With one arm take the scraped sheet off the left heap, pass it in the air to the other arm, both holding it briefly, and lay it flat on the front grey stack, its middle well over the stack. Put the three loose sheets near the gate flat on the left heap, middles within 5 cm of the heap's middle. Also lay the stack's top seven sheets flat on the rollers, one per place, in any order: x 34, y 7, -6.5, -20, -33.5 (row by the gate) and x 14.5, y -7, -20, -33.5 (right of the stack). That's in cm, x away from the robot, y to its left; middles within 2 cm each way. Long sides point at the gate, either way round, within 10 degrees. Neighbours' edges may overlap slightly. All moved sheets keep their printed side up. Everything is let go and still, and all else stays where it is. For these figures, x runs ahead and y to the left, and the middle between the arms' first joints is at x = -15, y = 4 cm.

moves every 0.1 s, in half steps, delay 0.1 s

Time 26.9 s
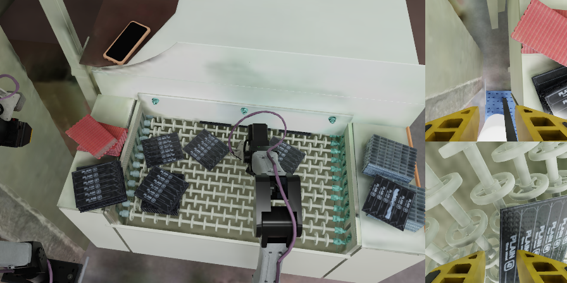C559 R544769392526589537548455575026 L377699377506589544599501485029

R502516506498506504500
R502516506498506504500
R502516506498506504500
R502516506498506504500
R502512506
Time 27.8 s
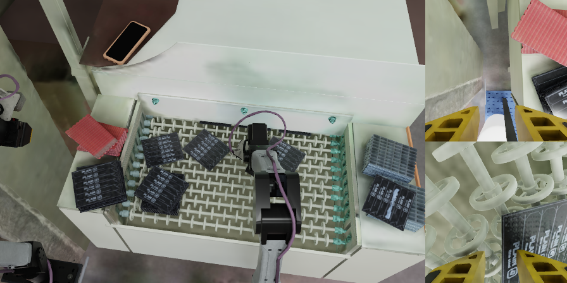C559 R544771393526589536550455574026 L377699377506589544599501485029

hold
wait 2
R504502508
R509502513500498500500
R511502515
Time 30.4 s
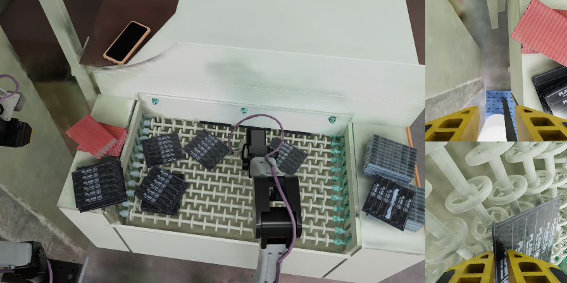C559 R545768395534581548545441567009 L377699377506589544599501485029

R491402483533502478493
R498386494537504478494
R500372502535504480495
R503362508535504482500
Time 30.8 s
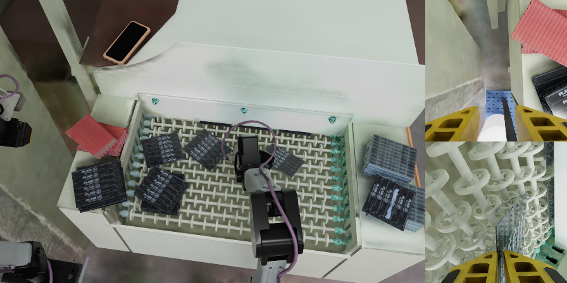C559 R543760391540573556538432562004 L377699377506589544599501485029

R503388508527504488500
R504416506521504491500
R502440506516504493500
R500448504514504495498
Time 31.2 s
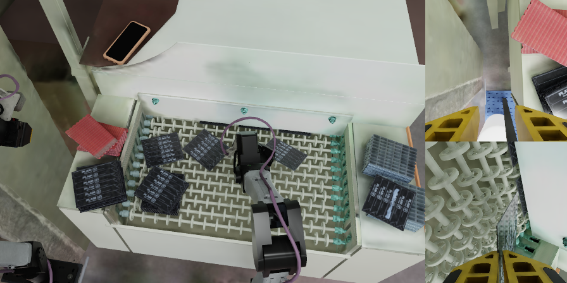C559 R543750391543567561535426557003 L377699377506589544599501485029

R498448506516504495498
R499446508516504495498
R499450510516502497498
R501460508514502499498
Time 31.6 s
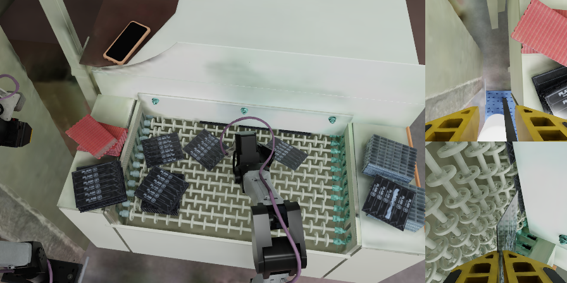C559 R543748391544565562534424556003 L377699377506589544599501485029

R500478506508502499498
R500494504
R498500504
R498502504
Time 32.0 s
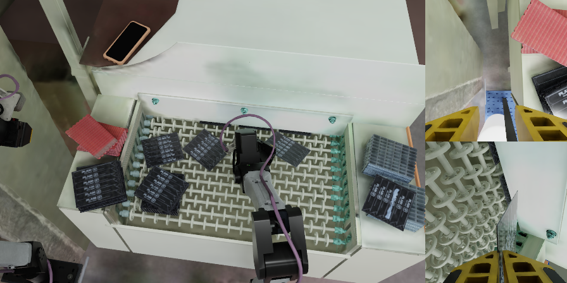C559 R543744391546562564534422552003 L377699377506589544599501485029

R498502504
R498502504
R498502502
R498504502
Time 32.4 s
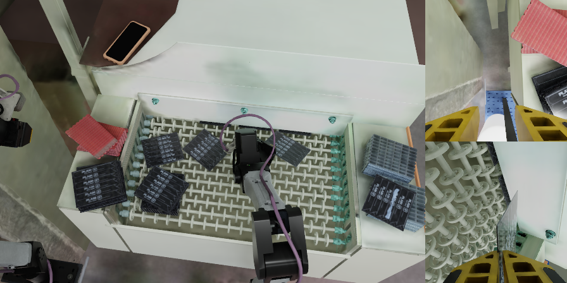C559 R543743392546562564534421552003 L377699377506589544599501485029

R498504500
R498506500
R500504500
R500506500
R500506500
R500506500
R500504500
R500504500
R500504500
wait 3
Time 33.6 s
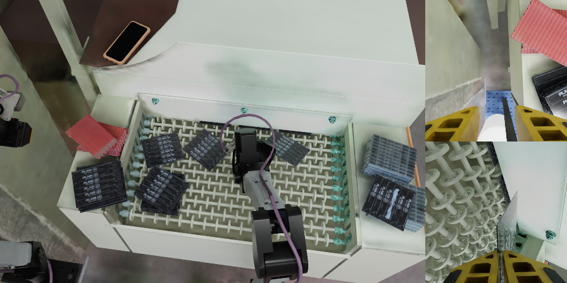C559 R543744392545562564534421552003 L377699377506589544599501485029

hold
R471496482496494500504
R441492462490490501500
R402480436484482499500
R380462415482478497500
R370440416488474497500
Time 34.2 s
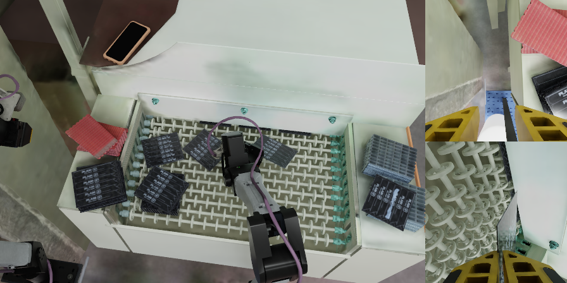C559 R531744388539565565530424558003 L377699377506589544599501485029

R369430426492472497500
R369432432494468494500
R368436436494464494500
R368436436494460494500
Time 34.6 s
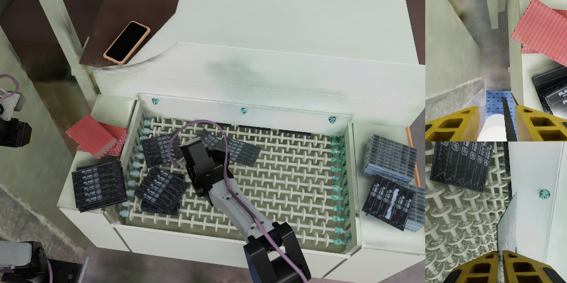C559 R500732379520567571515426565003 L377699377506589544599501485029

R368432438496460496500
R366434440496458496500
R362444441494456494500
R356458443494458494500
